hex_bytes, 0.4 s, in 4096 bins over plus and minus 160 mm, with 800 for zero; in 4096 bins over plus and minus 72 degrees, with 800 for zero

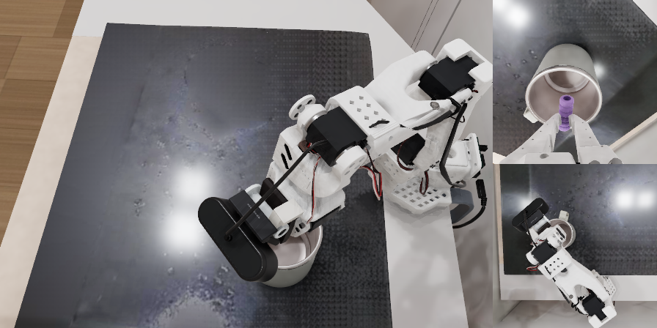R 35 430 142, -15 98 -9, 54 0 -84, 7. Camera 558, -2 89 45, 100 3 0

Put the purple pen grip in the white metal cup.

8107F189A8008067F1FFF
